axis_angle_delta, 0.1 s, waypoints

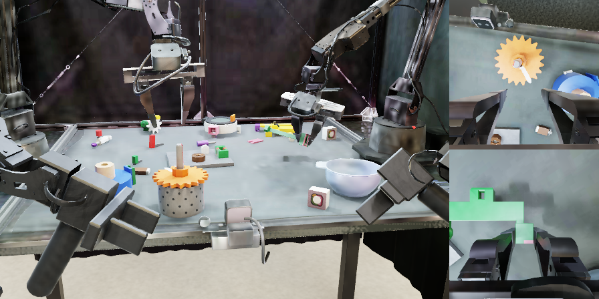R -6 -220 73, 14 11 -98, -53 -83 -17, 19. L -196 115 171, -13 -5 -99, -12 99 -4, 44. Camera -1022 106 369, 95 -11 -30, -12 -99 0

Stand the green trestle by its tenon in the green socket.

right position: 0.3 3.6 1.3; rotation: 0.83 0.27 -0.48 18.4; gripper: 0.0
left position: 5.4 0.8 -0.3; rotation: -0.16 -0.11 0.98 18.9; gripper: 4.5
